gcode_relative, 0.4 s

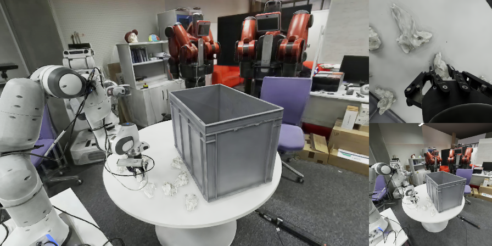R 468 77 17, 1 -1 -100, -59 81 -1, 41. Camera 57 -757 742, 64 65 -41, 68 -73 -7

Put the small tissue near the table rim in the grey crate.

G91 G1 X15.7 Y-14.1 Z84.8 A-0.4 B-1.7 C-1.8 S1.0
